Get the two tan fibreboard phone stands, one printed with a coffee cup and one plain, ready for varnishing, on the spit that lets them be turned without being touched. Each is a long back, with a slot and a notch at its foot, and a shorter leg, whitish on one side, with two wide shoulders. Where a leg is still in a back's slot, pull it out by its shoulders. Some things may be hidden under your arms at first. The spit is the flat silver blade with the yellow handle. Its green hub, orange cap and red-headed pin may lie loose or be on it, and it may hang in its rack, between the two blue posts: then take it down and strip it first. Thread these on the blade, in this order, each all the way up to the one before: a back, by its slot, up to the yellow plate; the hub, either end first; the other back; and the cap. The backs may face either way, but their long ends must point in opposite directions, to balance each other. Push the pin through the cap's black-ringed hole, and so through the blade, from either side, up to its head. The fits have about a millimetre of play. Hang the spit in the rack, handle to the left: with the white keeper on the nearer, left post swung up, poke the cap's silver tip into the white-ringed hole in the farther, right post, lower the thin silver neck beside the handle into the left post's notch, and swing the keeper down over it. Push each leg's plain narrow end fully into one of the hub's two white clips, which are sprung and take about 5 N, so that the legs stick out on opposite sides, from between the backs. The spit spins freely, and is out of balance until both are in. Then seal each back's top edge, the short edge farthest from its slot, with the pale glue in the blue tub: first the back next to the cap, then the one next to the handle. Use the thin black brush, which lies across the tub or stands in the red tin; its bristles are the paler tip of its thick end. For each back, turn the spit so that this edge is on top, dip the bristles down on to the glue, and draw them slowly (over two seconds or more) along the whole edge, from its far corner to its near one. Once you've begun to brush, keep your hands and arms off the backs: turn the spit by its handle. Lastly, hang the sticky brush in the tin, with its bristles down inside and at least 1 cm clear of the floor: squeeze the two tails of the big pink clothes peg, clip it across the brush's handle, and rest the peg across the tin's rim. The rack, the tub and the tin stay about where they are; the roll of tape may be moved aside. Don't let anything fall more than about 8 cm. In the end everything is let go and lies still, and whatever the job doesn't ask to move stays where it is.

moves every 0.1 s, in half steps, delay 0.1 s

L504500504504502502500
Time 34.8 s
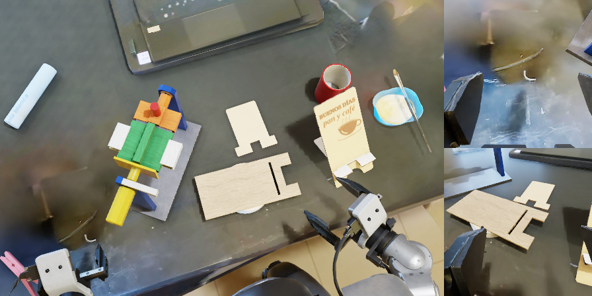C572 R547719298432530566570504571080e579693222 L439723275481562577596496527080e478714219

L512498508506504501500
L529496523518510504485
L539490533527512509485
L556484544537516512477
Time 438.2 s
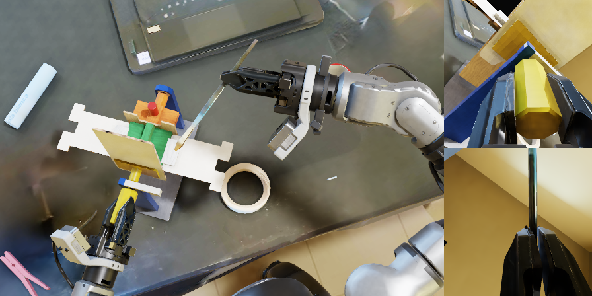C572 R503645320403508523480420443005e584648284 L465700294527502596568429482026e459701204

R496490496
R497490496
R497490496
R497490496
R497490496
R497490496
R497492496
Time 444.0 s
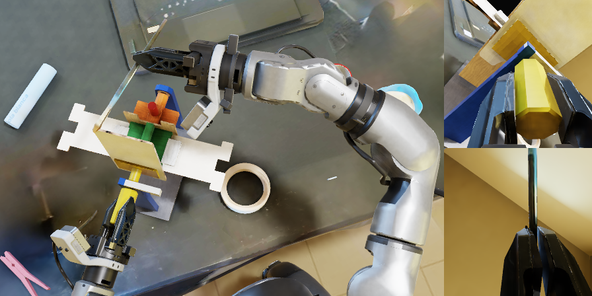C572 R475644326402506521482420442005e561651298 L465700294527502596568429482026e459701204

R502510501
R502506501
R501504503
R501504503
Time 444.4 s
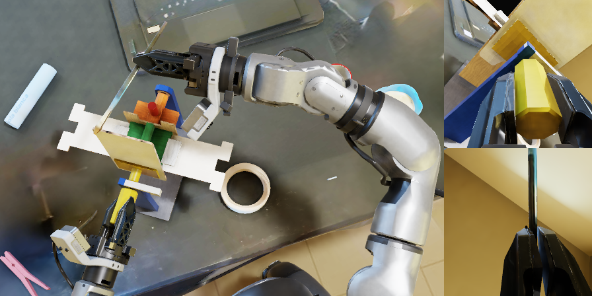C572 R475645326402506521482420442005e561652298 L465700294527502596568429482026e459701204

R501504503
R501504503
R501504503
R501504503
R501504503
R501504503
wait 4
R500502500
R497502501
hold
hold
hold
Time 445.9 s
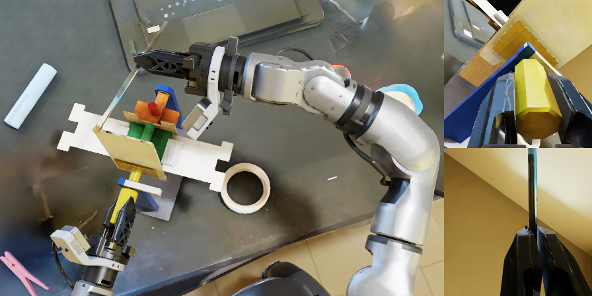C572 R475645327403507522482420443005e561652298 L465700294527502596568429482026e459701204

hold
R496500500499502502496
R494502504496506503496
R495502502496504503496
R497504501
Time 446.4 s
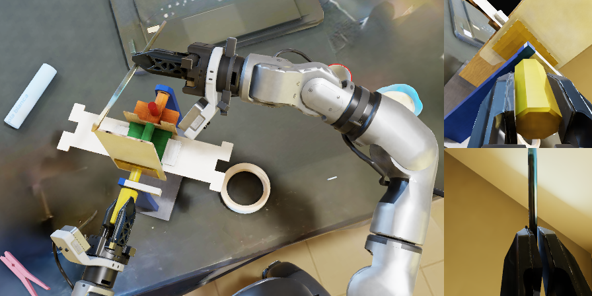C572 R474646327403506523481420443005e561652298 L465700294527502596568429482026e459701204

R498504499
R499504497
R501506498
R501506498
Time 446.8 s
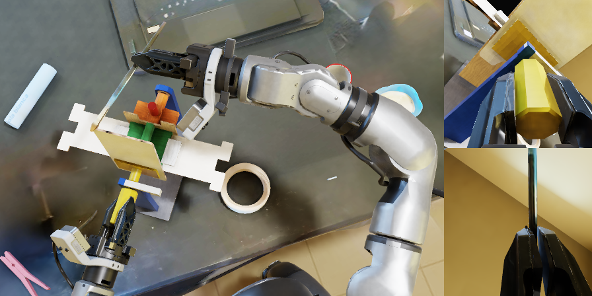C572 R474647327403506523482419444005e561653299 L465700294527502596568429482026e459701204

hold
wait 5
R500502500
R501504503
hold
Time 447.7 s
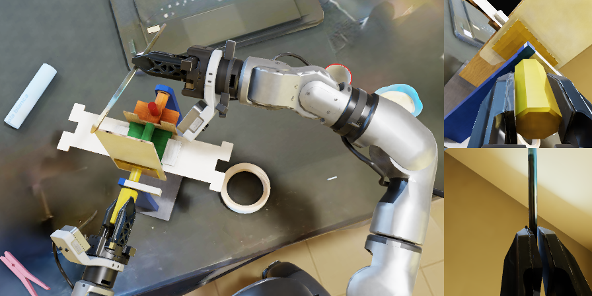C572 R474647327403505523482419444005e561653299 L465700294527502596568429482026e459701204

hold
hold
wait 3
R501502503
R500502504
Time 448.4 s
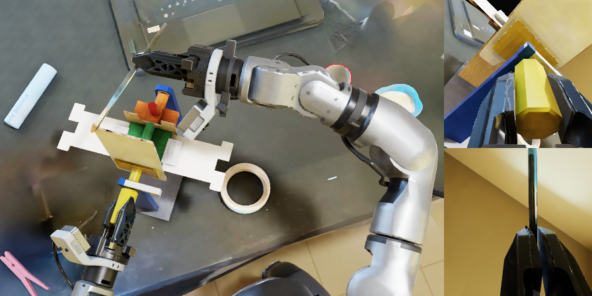C572 R474647328403505523482419444005e561653299 L465700294527502596568429482026e459701204

R500502504
hold
hold
hold
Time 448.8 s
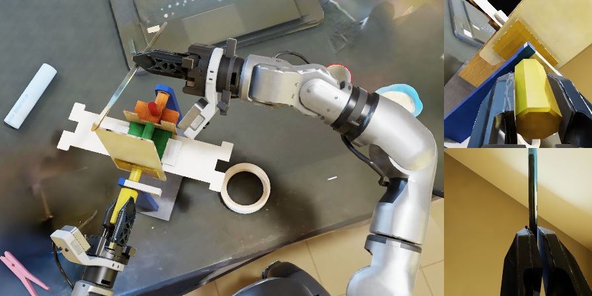C572 R475647328403505523483419444005e561653299 L465700294527502596568429482026e459701204

R504500500
R510500498
R513500497
R513502496
R512502495
R513502496
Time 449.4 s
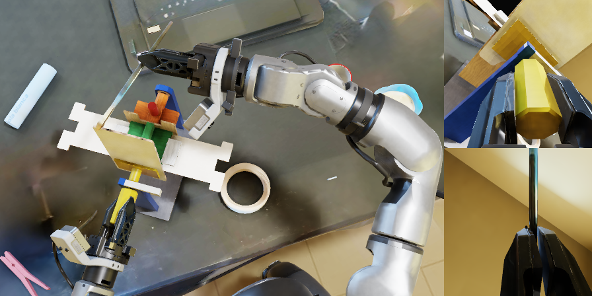C572 R477647328403505524482419444005e563653298 L465700294527502596568429482026e459701204

R513502496
R514502494
R513504493
R513504493
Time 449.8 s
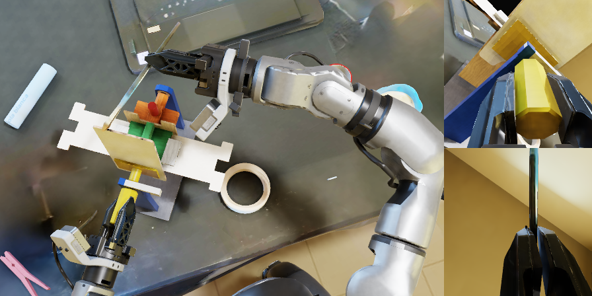C572 R479647328403505524482420443005e565653297 L465700294527502596568429482026e459701204

R513504493
R514504494
R514504494
R512504495
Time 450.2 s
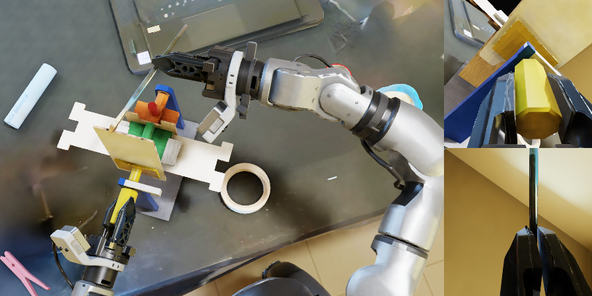C572 R481647327403505524482420443005e568653297 L465700294527502596568429482026e459701204

R512502495
R513504493
R514504494
R514504494
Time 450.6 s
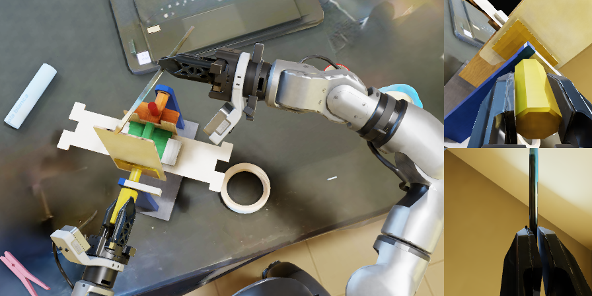C572 R483647326403505524482420443005e569653296 L465700294527502596568429482026e459701204

R513504493
R513504493
R513504493
R513504496
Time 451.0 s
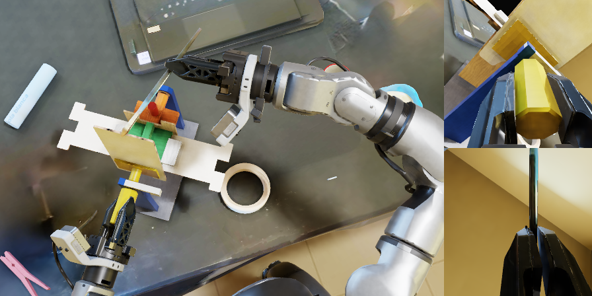C572 R486647326403505524482420443005e572652295 L465700294527502596568429482026e459701204

R514504494
R513504493
R513504493
R512504495
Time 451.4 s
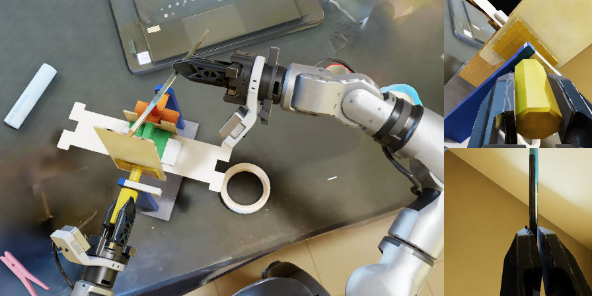C572 R488647325403505524482420443005e573652294 L465700294527502596568429482026e459701204

R513504496
R514504494
R514504494
R513504493
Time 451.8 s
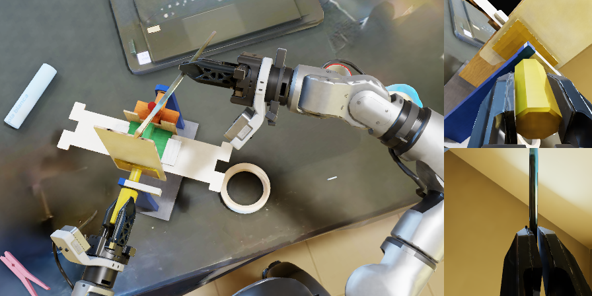C572 R490647325403505524482420443005e575652292 L465700294527502596568429482026e459701204

R512506495
R513506493
R513504493
R514504494
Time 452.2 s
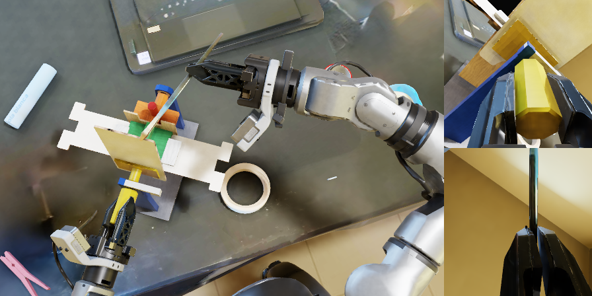C572 R492647324403505524482420443005e577651291 L465700294527502596568429482026e459701204

R509504496
R504504497
R501506498
R501506498
